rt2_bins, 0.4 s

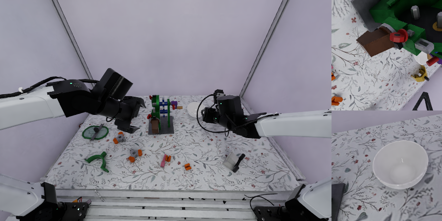R 396 -194 160, 84 21 -49, 10 -96 -24, 52. L 279 118 245, 50 -39 -77, 74 -28 62, 82. Camera -74 2 598, 74 3 -67, 2 -100 -2

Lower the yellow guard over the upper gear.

0 136 94 117 120 119 130 111 128 128 128 128 128 128 33
